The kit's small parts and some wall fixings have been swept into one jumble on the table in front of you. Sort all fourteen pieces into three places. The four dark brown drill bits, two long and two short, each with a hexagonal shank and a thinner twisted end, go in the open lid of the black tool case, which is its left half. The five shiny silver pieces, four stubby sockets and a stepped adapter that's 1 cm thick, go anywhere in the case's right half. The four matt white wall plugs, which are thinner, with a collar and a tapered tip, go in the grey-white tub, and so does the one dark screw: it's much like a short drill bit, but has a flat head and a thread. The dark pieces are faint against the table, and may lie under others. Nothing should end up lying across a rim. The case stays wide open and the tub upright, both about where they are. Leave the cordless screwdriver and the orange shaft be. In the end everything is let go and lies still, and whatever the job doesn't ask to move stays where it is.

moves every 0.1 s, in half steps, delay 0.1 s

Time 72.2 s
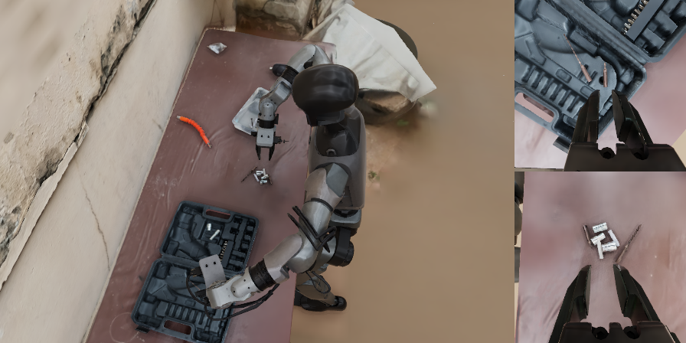C556 R505768441496587450401501510026e538703489 L474764332486594531593501537014e521701334

L506502489
L505502493
L503502495
L502502502
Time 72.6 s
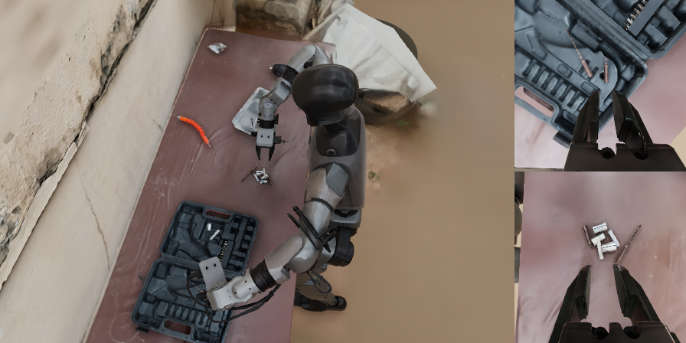C556 R505768441496587450401501510026e538703489 L474764331486594530592501539014e521701334

hold
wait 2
R500508490500500500492
R498518480500500500492
R497528478500500500495
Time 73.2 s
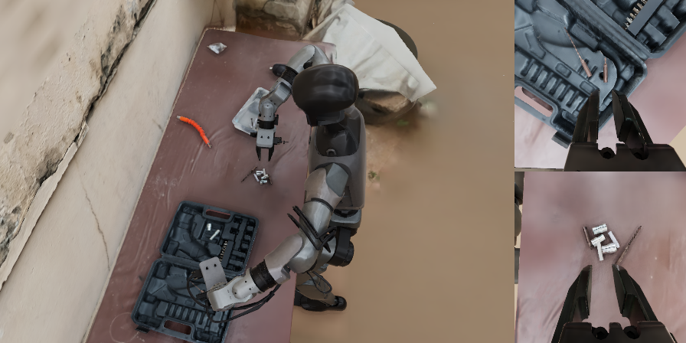C556 R505769440496586450400501510021e537704489 L474764331486594530592501539014e521701334

R499534486
R498534500
R497532505
R498526509
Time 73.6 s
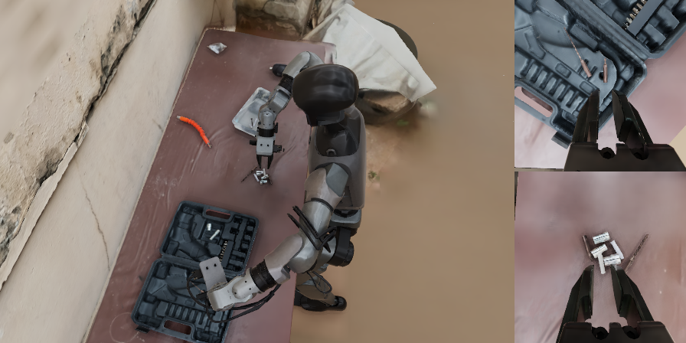C556 R505774436497586449401502510019e535708488 L475764331486594530592501539014e521701334

R499524504
R499518506
R499514504
R499508506
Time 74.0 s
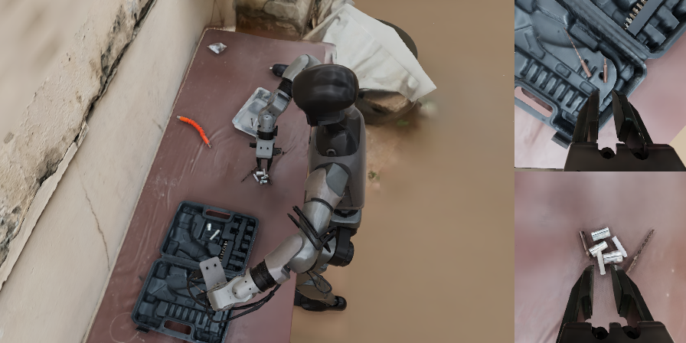C556 R505777437496586449401502510019e534710487 L475764331486594530592501539014e521701334

R501506504
R501504504502500502481
R501504504502500502481
R501504504502498500493
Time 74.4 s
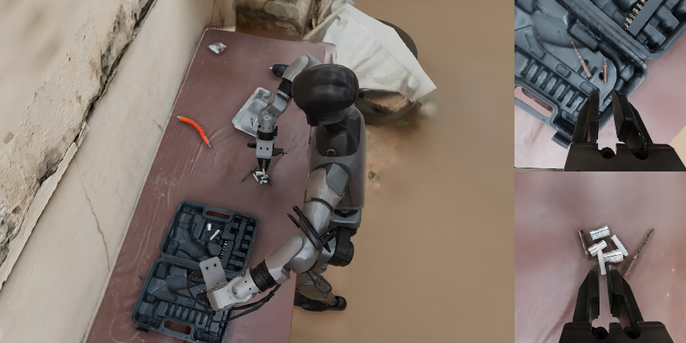C556 R505777437496586449401501511007e534710487 L474764331486594530592501539014e521701334

R503502503502498500495
R503502503502500500495
R501502504502500500495
R503496503
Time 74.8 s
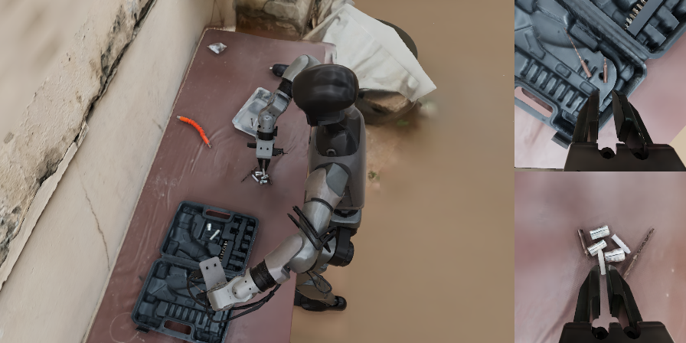C556 R505777437496586450400501510006e534710487 L474764331486594530592501539014e521701334

R501490504
R502472508
R500456508
R500438518
R499432525
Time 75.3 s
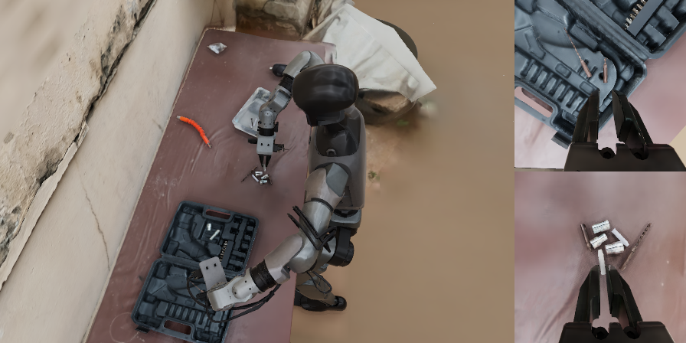C556 R505772441496588452401501510006e536706488 L474764331486594531592501539014e521701334

R499450515
R497472497492498502495
R496488489494498501495
R495490495
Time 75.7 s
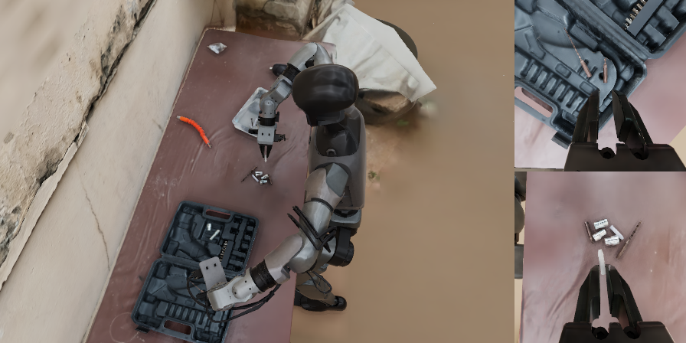C556 R506767443497587451400502510006e539701490 L474764331486594531592501539014e521701334

R493494497
R493494497
R495494497
R498496498
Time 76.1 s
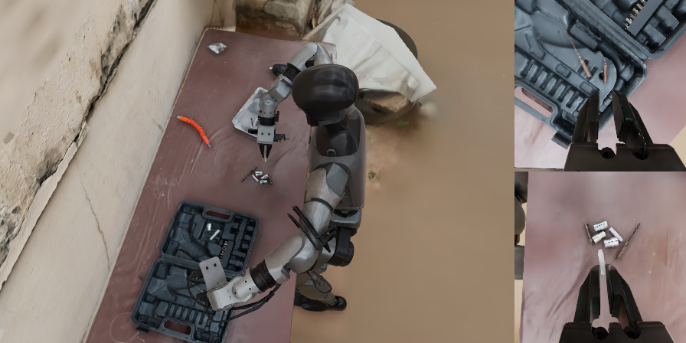C556 R506767443496587451400502510006e539701490 L474764331486594531592501539014e521701334

hold
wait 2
R492498522504504499495
R487496544508508498495
R480496568510510500495 L503502516502504500500
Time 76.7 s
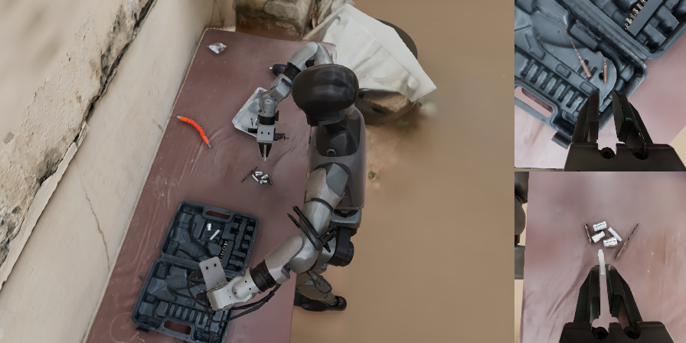C556 R505766444496587451401502511006e539701490 L474764331486594531592501539014e521701334

R476496579512512499495 L505502532502506500500
R475494583512510499495 L505500542502508500500
R474496587514510499495 L509500551500510500500
R472494588514510499495 L511502563500514500500
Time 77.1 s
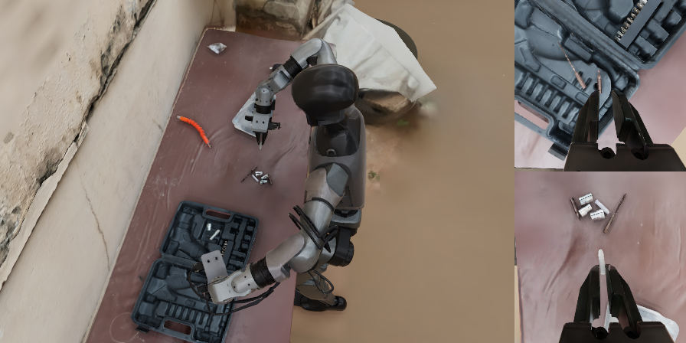C556 R502765456495590457402502517006e541698491 L475764337488594533593499536014e522700334

R472494590516512499495 L511502571500514502500
R479496566512508499495 L507500552498510502500
R482496567512508499495 L505500550498510502500
R479496574512508499495 L506500556498512502500
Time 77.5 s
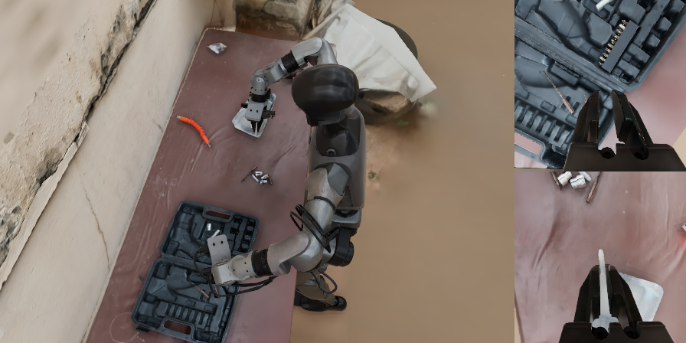C556 R498764469494593463403502523006e541697491 L477764348490593535596499529014e523697334

R474494587514512499495 L506500568500514502500
R481496563510508500495 L505498550500510502500
R481508563512510497495 L504500554500512502500
R480518570514510497495 L506500566502516502500
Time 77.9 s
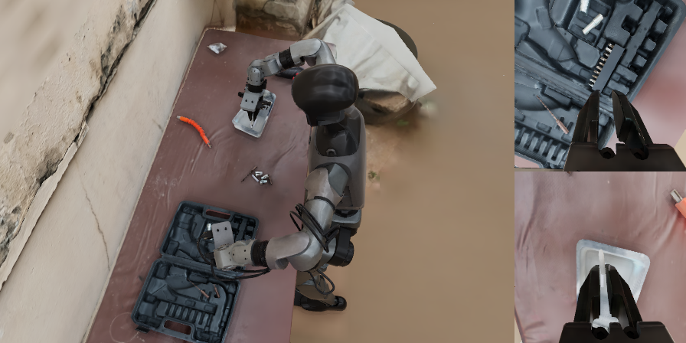C556 R495764480493595469404502528006e540699490 L479765357492593535597499524014e522697334

R479522572514512497495 L507500570502516502500
R489532562518514496495e480536492 L507500572500516502508
R494544548519514494495 L506500576501518504508
R493536536516512497495 L506500566501516504505
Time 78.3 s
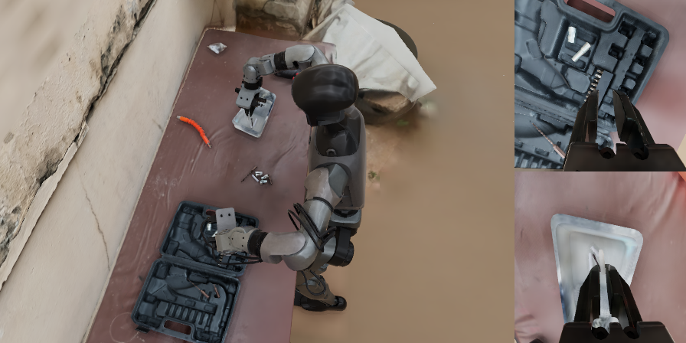C556 R492769489494597475406502533006e536703489 L480765369496593537599499515019e520699335

R494526528512510497495 L506500564501516504500
R498526521510508498495 L505500571503518503500
R501522514508506498495 L505498560503516503500e476528513
R505514513508504498514 L504498558501516504500e475532516
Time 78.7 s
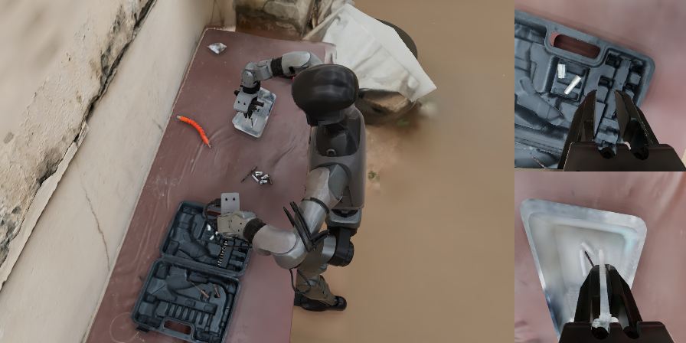C556 R490774491494598480407502537006e534707487 L482766381500592539600498505021e515702337

R507508513505504497508 L500496567503518503500
R506506509 L496492556503516505500
R506500509 L498496549501514504500
R506496509 L502498557501518504500
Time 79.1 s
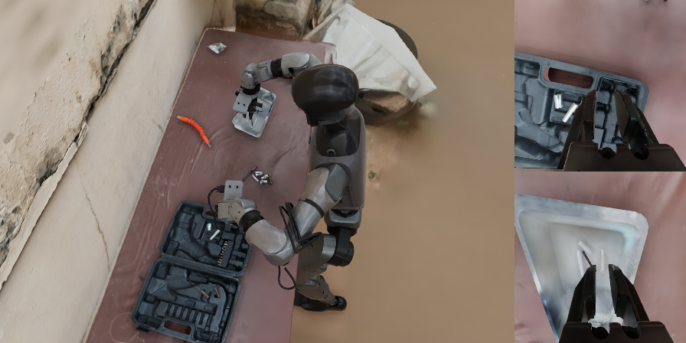C556 R490775492494598481408501539014e534708487 L483766391503591540600498497021e510708341

R504474511 L506500574503524503500
R504456511 L506502568503522503500
R504440509 L505502562503520503500
R503436505 L503502563503522503500
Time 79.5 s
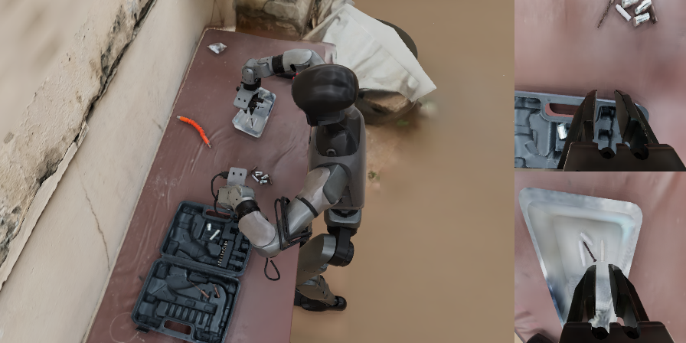C556 R491770494495599484408501539014e535705488 L485767403508590542599498484021e504711347

R500456502 L502502559502522502500
R498480500 L502502555502522502500
R498494498 L501502551505522503500
R496494501 L501500551505524503500
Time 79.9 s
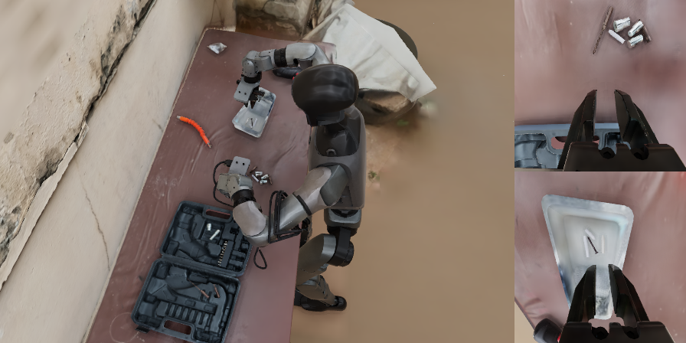C556 R492764495495599484408502539014e536701489 L487768413515590542596498472021e500714355

R496496501 L500498549505524503500
R496496501 L500498547505524503500e488516539
L501498541505524503500e491516535
L498496539507522503500
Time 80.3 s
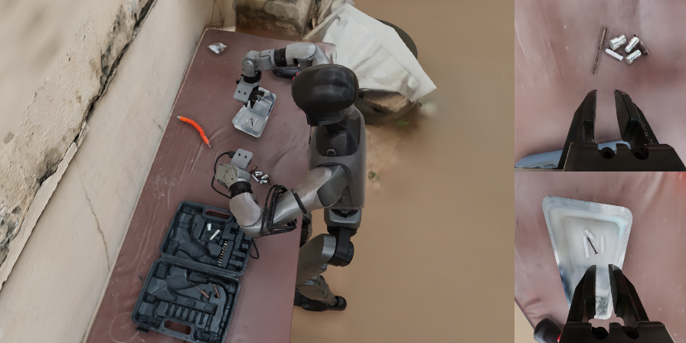C556 R491764494495598483408502539014e536701489 L488769421521589541591497459021e497716361

L496492528505516505500
L495492526505516503500
L499494523505516503500
L499494523505516503500
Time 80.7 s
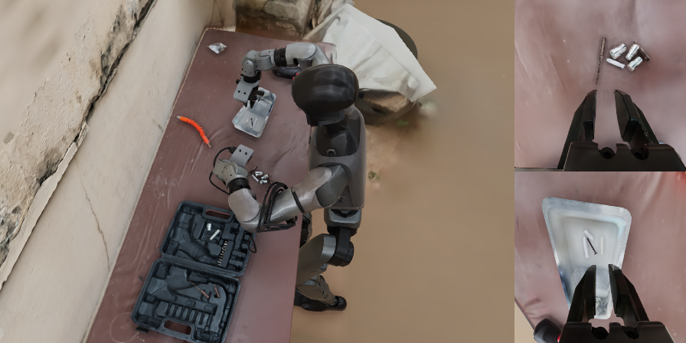C556 R491764494495598483408502539014e536701489 L489769426526588540586497450021e496718366

L498494521505516503500
L498494521505520503500
L500494520505518503500
L500494518503514503500
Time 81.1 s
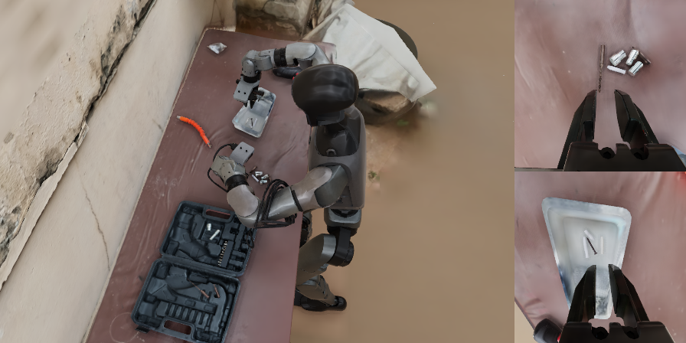C556 R491764494495598483408502539014e536701489 L489769428529587539583498444021e496718368

L500494518503510503500
L499492515503506503500
L498492511
L498492509
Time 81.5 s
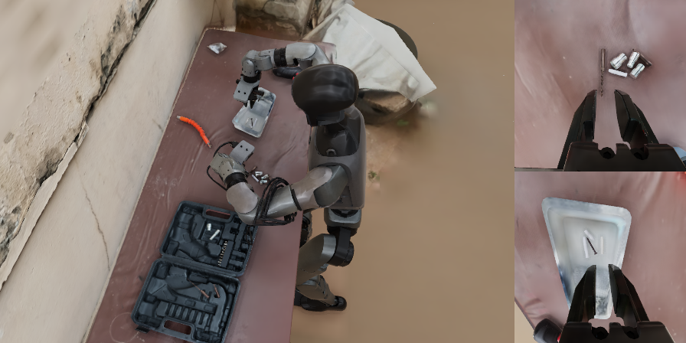C556 R491764494495598483408502539014e536701489 L489769430531587539581498441021e495718370

L498492509
L498492509
L500492508
L499494506
L501494504
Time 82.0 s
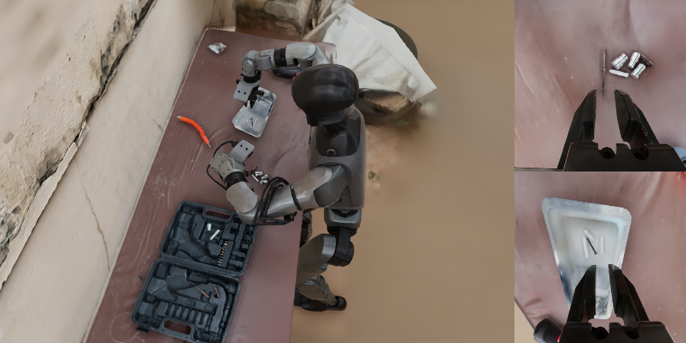C556 R491764494495598483408502539014e536701489 L489769430530587539580499440021e495718371

L501496504
L500496502
hold
hold
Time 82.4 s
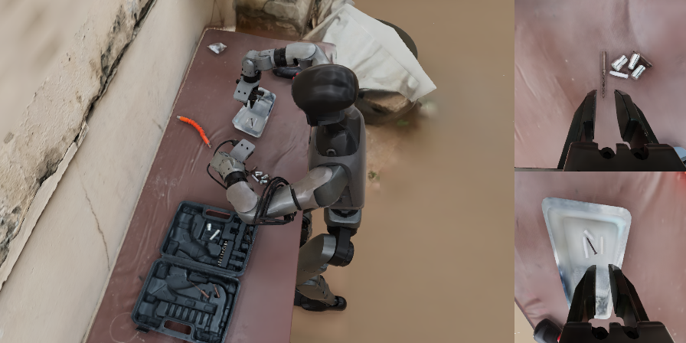C556 R491764494495598483408502539014e536701489 L489768431530587539580500439021e495718371

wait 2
L506510509500500500492
L514520519500500500492
L515532521500498500495
L514538515
L508538507
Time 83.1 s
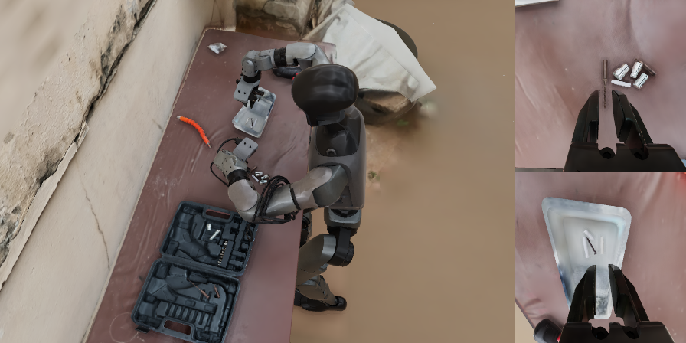C556 R491764494495598483408502539014e536701489 L491771434530586540579501439014e496720373

L504536501
L502534498
L502530498
L504522499
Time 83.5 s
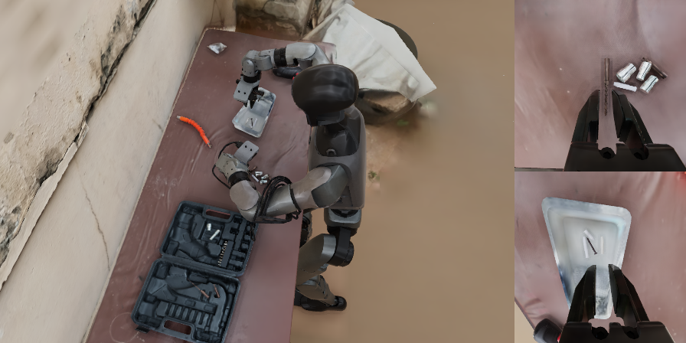C556 R491764494495598483408502539014e536701489 L492776435530587540580500440014e497722375

L503518497
L503512497
L503510497
L506508499498502498486
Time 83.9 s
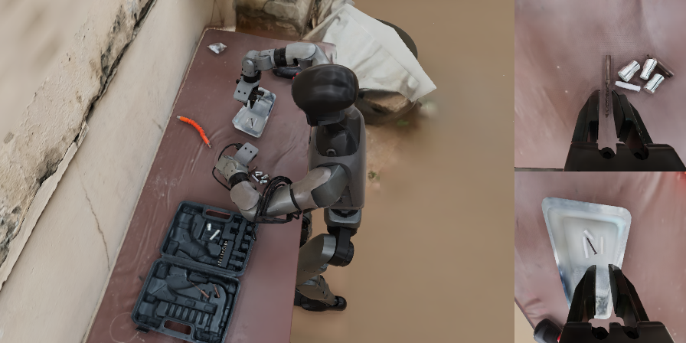C556 R491764494495598483408502539014e536701489 L491778435529587540580501440014e497723375

L506508499498502498486
L504508499
L503506497
L503506497
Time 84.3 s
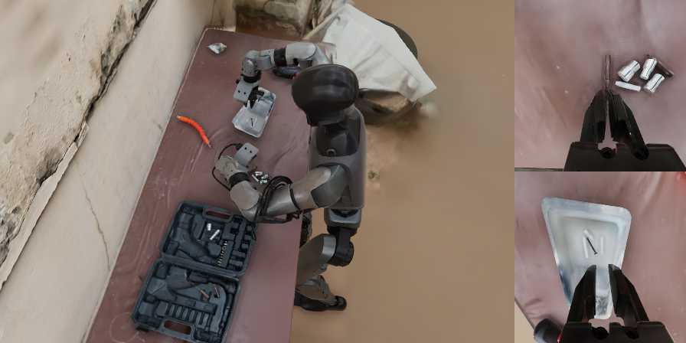C556 R491764494495598483408502539014e536701489 L491778435530587540580500439004e497723375

L503500497
L503494497
L501476494
L496460491
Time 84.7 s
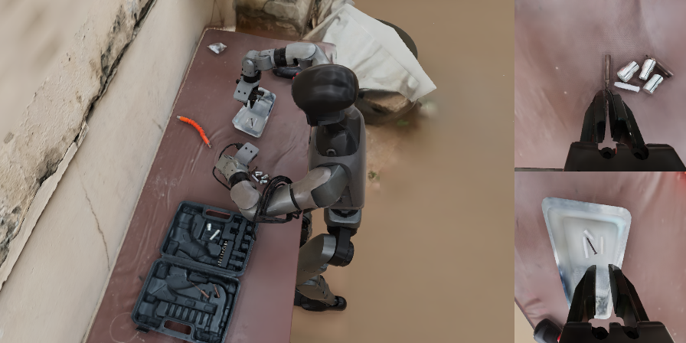C556 R491764494495598483408502539014e536701489 L492777434529587539579500439004e497722374

L486442481
L485434477
L490454482
L501476496
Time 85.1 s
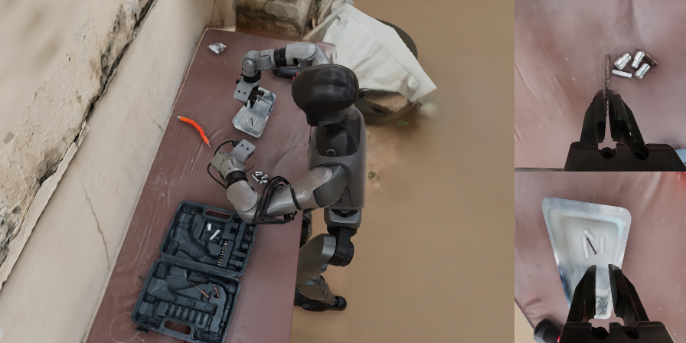C556 R491764494495598483408502539014e536701489 L488768430529588538579501439004e495718371

L505490503
L500492502
L500494502
L500494502
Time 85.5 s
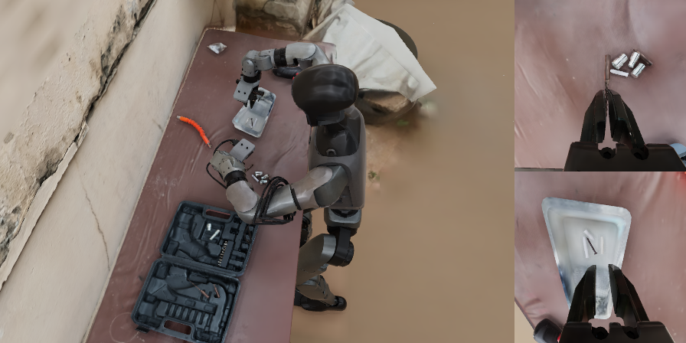C556 R491764494495598483408502539014e536701489 L489768430530588538579500439004e495717371

L500494502
hold
hold
hold
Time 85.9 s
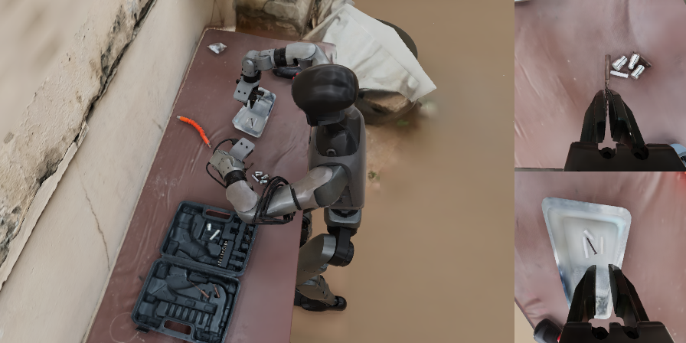C556 R491764494495598483408502539014e536701489 L489767431530587539579500439004e495717370

hold
L494500483500490500497
L490500465500480500497
L483498442500470500497
L486498434500466500497
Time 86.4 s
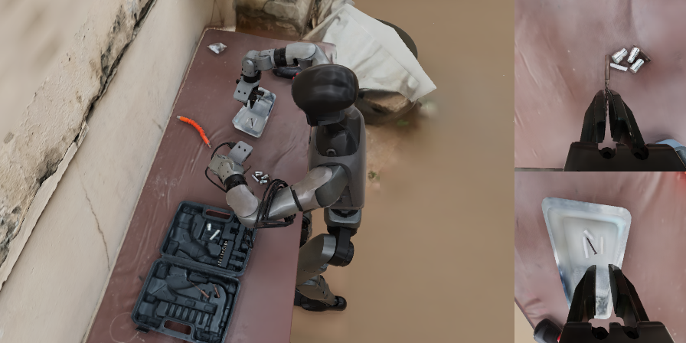C556 R491764494495598483408502539014e536701489 L487767426527587541584500446004e496717366

L488496445502472500497
L488496445502474500497
L485496440502472500497
L482498434500470500497
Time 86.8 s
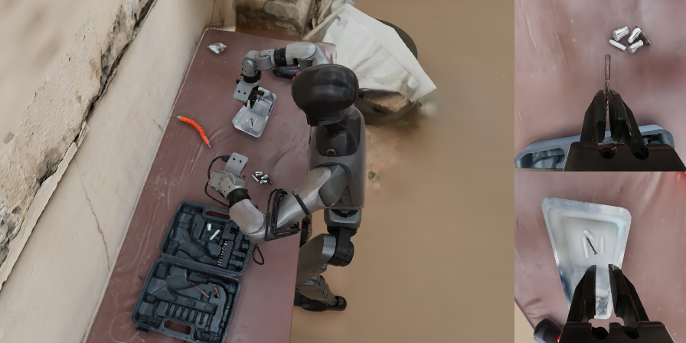C556 R491764494495598483408502539014e536701489 L484766414519587545593499462004e500715355

L484496436502470500497
L483496432502470500497
L482496434502472500497e538496457
L483496438502472502497e537496461
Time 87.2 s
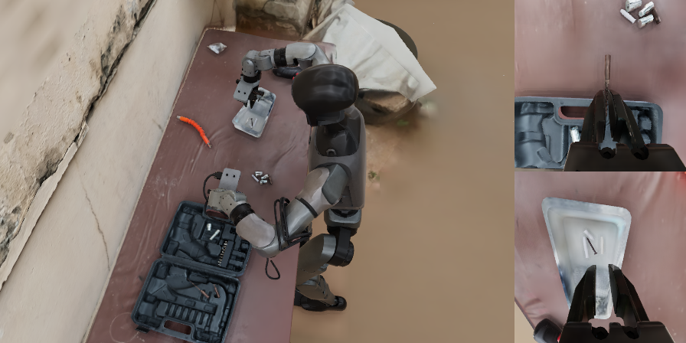C556 R491764494495598483408502539014e536701489 L480766401510588547598499481004e506713346

L477494433502470502497
L475492432501470504497
L477494433502470502497
L476496427502468502497
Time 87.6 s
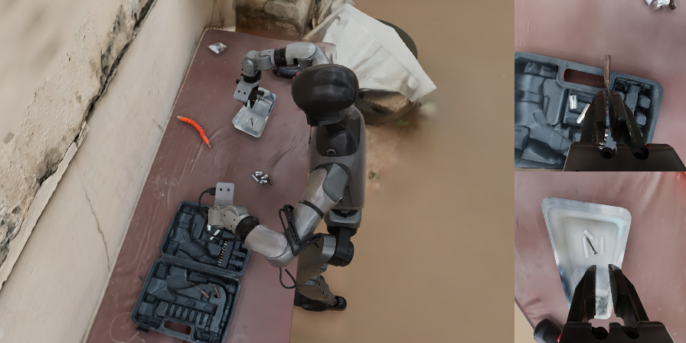C556 R491764494495598483408502539014e536701489 L477765389502587548600499498004e512711340

L477498429502470502497
L477498429502470502497
L475498423500468500497
L478498425500468500497
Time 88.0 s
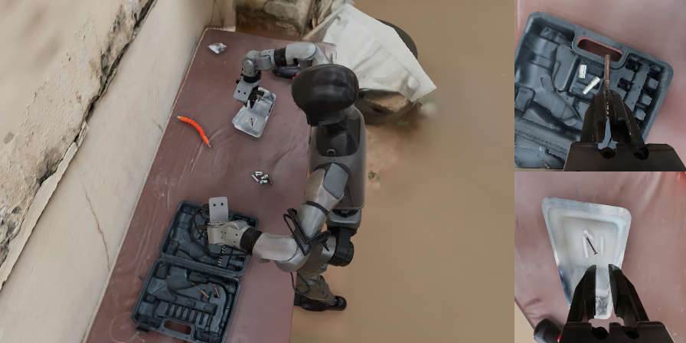C556 R491764494495598483408502539014e536701489 L473765377493587549599499516004e517707336

L477498423500466500497
L478498419500466500497
L477498421498468502497
L478498419498468500497
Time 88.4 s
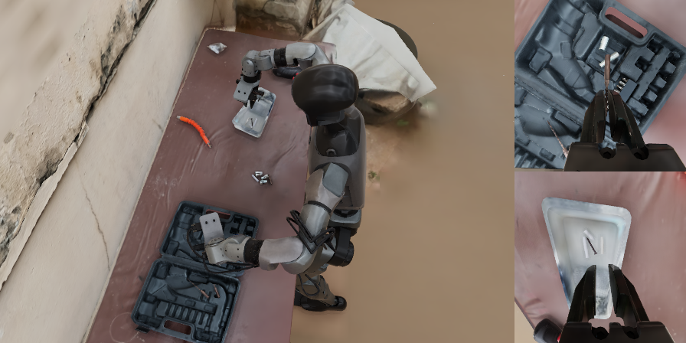C556 R491764494495598483408502539014e536701489 L469764365484587547594499534004e520705335

L478498415500466500497
L480500416498466500497
L482500414498464500497
L483502412498464498497e504518499
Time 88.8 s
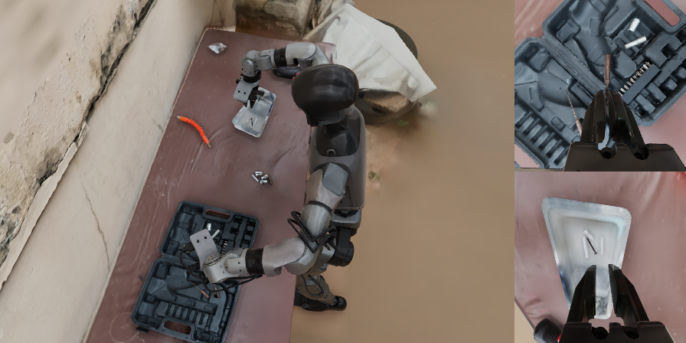C556 R491764494495598483408502539014e536701489 L465764352475587543586499551004e520705334

L484502417498466498497e500520500
L482514418496464499497
L482520414494458499497
L490540426495460497497
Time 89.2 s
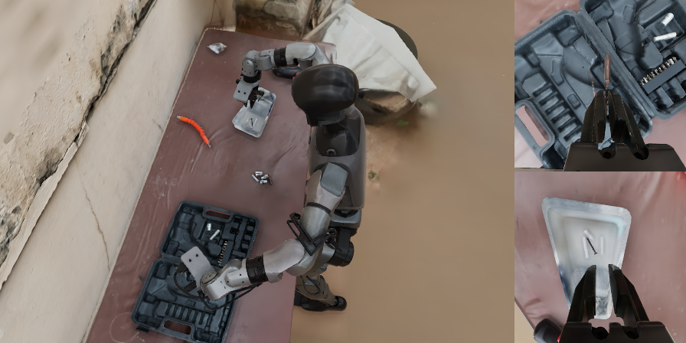C556 R491764494495598483408502539014e536701489 L461764341467586539574498567004e520708335

L497546439495464497497
L503544458493478497497
L506536470493488497497
L508524478493496497514
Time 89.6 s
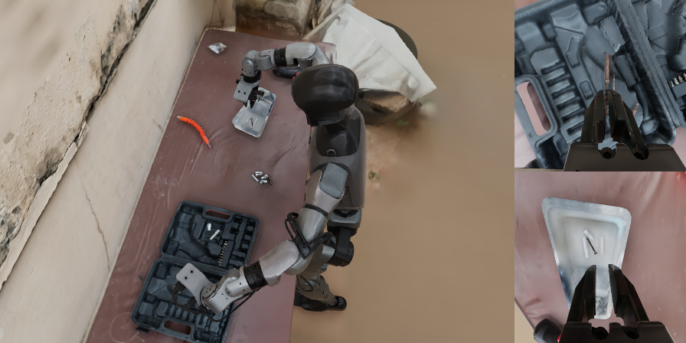C556 R491764494495598483408502539014e536701489 L459770334461586533562498579004e518713336

L510516481493498497508
L511510483493498495505
L513510485495498495500
L511508485495498495500
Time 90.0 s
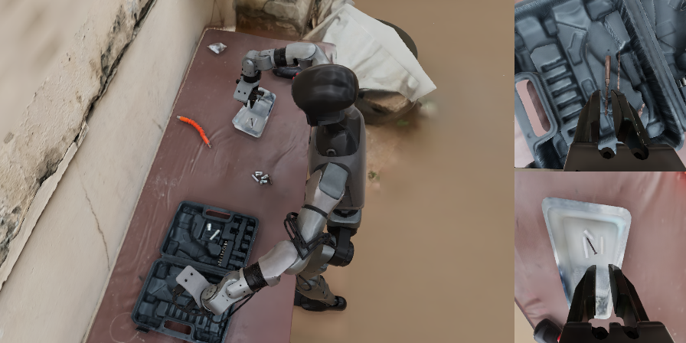C556 R491764494495598483408502539014e536701489 L459772333460586532561498580012e517714337

L513510485495500495500
L511504485495500497500
L508498490
L509480492
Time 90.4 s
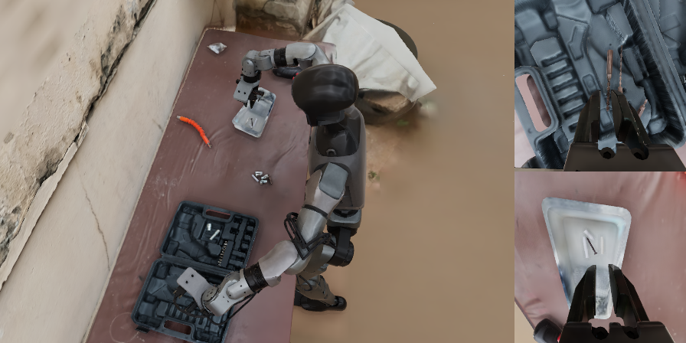C556 R491764494495598483408502539014e536701489 L460773331461587531560499580012e518714337

L510464492
L512452491
L509446496
L504464501
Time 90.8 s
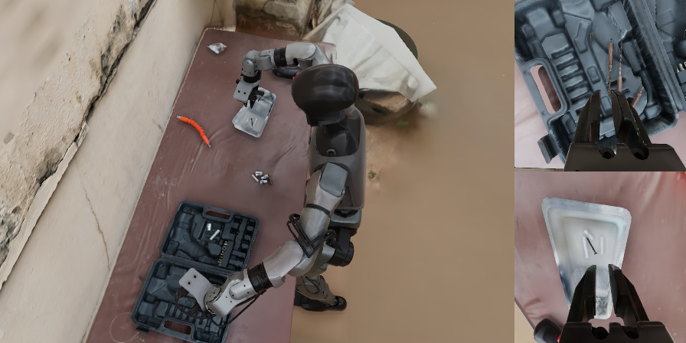C556 R491764494495598483408502539014e536701489 L462767328462588528561501580012e520710335

L499482506
L499496506
L498496502
L498496500
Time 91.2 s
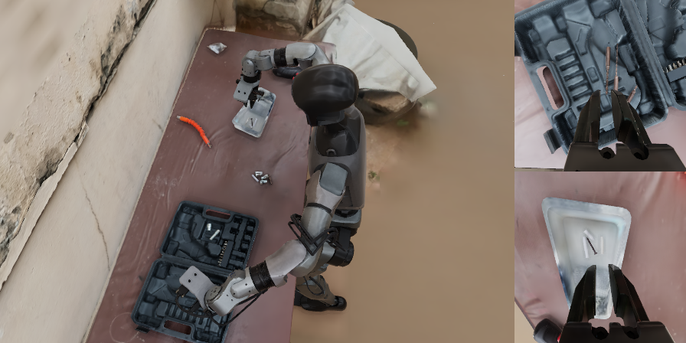C556 R491764494495598483408502539014e536701489 L463764329462588530561500579012e521707334

L498494500
L498496500
hold
hold
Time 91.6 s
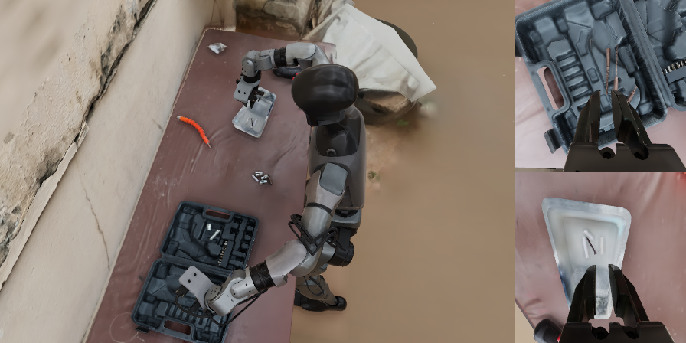C556 R491764494495598483408502539014e536701489 L463764329461587530561499580012e522707334

hold
L507500523500508500500
L514500546500518498500
L519500572500526498500
L520500584500530500500
L522500585498530500500
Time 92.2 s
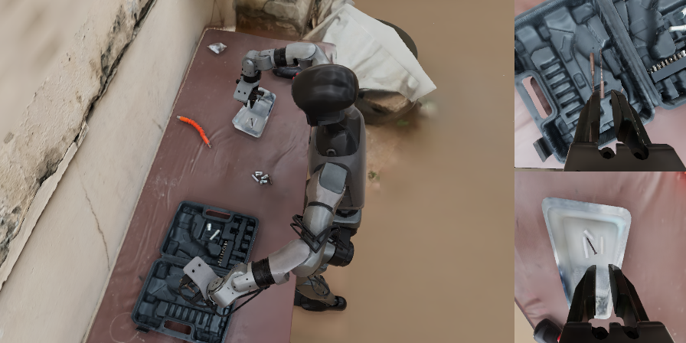C556 R491764494495598483408502539014e536701489 L466764336466588533568499573012e523704333

L523500587500530500500
L523500587500530498500
L524500581500528498500
L523500579496530499500
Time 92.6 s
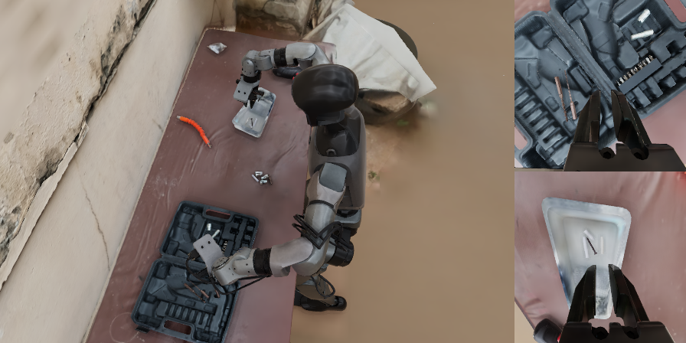C556 R491764494495598483408502539014e536701489 L470764351473588539580498560012e524701333

L525502577494532501500
L521502569494530501500
L524504573496532501522
L523504577496534499522
